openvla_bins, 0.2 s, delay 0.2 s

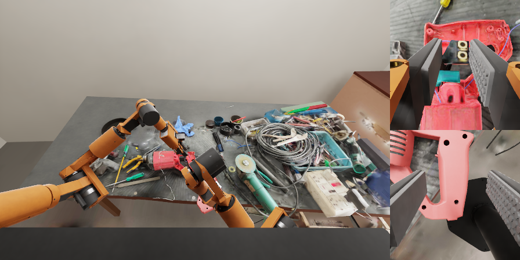R 73 281 651, 27 52 81, 56 61 -57, 54. L -51 105 784, 39 57 72, 10 75 -65, 25. Base. Camera 751, 0 -69 -73

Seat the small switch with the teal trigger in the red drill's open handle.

128 128 128 128 128 128 192 130 130 130 128 128 127 65 128 128 128
